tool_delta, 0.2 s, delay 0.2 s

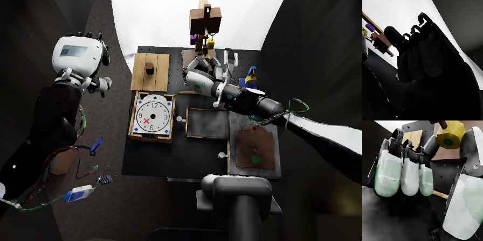R 83 703 490, 7 63 77, 100 -3 -7, 30, tips 40 99 69, 43 46 77, 23 76 1, 39 72 -12, 53 71 -25. L -191 536 343, 57 75 33, -4 -37 93, 28, tips 33 -100 75, 36 -49 83, 15 -76 10, 30 -76 -4, 44 -76 -15. Camera 784, 0 93 36, 100 0 0

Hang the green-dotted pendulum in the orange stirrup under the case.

R498490496502500500470t500500500i500500500l500500501 L502499499500500500505t500501500i500500500
